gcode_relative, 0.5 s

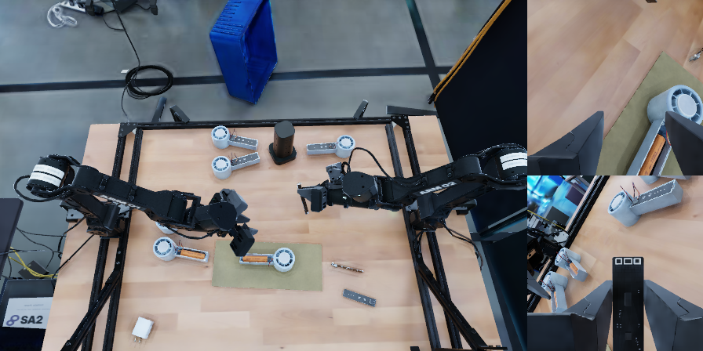R 65 -102 130, 31 86 -41, 50 -51 -70, 20. L -34 49 130, 11 -70 -71, -81 -48 34, 41. Camera -307 14 1035, 42 -1 -91, -2 -100 0

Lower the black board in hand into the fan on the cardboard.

T1 G91 G1 X21.4 Y77.0 Z45.5 A29.3 B24.9 C-6.1 S4.4
T2 G91 G1 X64.7 Y7.4 Z40.9 A-33.1 B32.9 C19.8 S40.3
